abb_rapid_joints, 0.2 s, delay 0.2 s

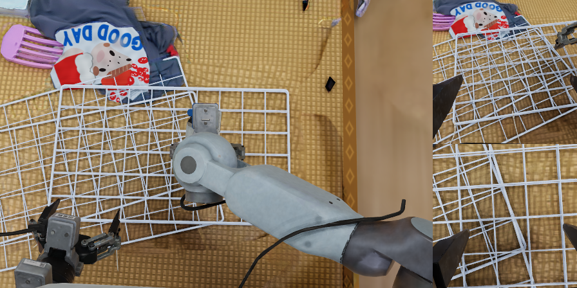R joints -31 79 -44 72 93 -21 61, 452 28 78, 36 1 -93, 4 -100 0, 95. L joints 115 -75 -30 -122 -10 14 -1, 294 216 235, 80 -10 -59, -13 -99 0, 101. Camera 99 -9 1203, 31 2 -95, 6 -100 0
T_ROB_R: MoveAbsJ [-31.0,78.9,-44.0,72.4,93.0,-21.2,61.2], vmax, fine, tool0;
T_ROB_R: g_MoveTo 95.3;
T_ROB_L: MoveAbsJ [115.1,-74.8,-29.7,-122.3,-9.6,14.4,-1.4], vmax, fine, tool0;
T_ROB_L: g_MoveTo 101.4;

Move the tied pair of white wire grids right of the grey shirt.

T_ROB_R: MoveAbsJ [-29.5,79.1,-46.6,71.2,94.6,-19.5,60.5], vmax, fine, tool0;
T_ROB_R: g_MoveTo 94.2;
